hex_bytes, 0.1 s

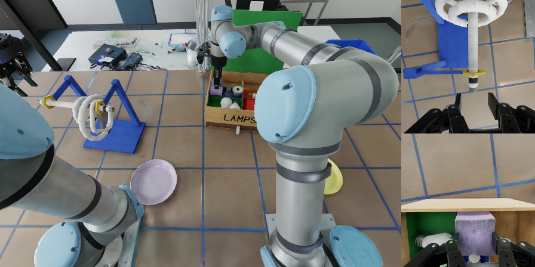R 67 586 682, 0 100 0, 15 0 99, 50. L -594 397 455, 0 100 0, -15 0 -99, 46. Camera 750, -2 83 55, 100 2 0

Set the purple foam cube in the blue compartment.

800800846800800800E2280080080080080080079A
